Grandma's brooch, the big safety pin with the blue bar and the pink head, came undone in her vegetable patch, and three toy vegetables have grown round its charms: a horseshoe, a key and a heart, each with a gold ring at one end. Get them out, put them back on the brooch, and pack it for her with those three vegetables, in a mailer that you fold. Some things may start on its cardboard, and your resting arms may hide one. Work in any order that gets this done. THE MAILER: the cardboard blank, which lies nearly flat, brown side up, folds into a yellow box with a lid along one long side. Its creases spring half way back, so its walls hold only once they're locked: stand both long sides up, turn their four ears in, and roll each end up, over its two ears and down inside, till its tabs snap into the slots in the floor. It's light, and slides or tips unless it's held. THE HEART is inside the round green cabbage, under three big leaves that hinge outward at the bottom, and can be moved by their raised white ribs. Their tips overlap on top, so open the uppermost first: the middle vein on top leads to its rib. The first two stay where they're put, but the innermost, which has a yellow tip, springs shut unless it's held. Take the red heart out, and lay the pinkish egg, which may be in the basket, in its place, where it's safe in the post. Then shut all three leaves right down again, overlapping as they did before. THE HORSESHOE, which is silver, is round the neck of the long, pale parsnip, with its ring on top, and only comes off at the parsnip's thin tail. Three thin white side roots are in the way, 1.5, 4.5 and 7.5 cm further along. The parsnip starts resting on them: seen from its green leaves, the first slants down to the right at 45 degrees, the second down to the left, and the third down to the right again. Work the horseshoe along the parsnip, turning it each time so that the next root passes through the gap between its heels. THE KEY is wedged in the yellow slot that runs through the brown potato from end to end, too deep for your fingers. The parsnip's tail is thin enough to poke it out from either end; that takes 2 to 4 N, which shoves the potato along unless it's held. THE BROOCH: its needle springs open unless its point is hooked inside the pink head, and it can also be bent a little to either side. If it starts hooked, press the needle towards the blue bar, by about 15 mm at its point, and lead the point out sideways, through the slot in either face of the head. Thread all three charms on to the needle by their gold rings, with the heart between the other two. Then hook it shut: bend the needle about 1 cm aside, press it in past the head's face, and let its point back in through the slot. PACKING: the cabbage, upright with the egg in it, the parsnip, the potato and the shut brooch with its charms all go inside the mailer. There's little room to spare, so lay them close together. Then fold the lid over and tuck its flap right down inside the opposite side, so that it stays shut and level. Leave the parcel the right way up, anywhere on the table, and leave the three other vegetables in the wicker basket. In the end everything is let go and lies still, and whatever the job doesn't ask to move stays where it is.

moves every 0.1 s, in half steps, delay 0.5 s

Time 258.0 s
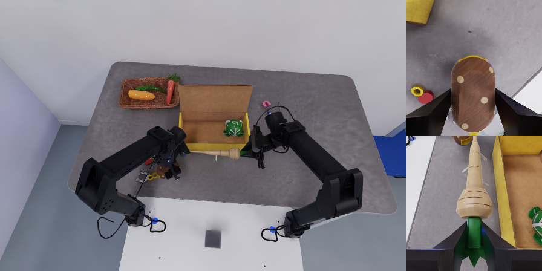C560 R542707352438578503508502600019 L471728339498600498554500416056

R488510559494502492490 L498500500504430502490
R485516573494504492490 L498500502504418502490
R493514541494504494490 L498500502504400502490
R499508514496502494490 L498500500504382502490
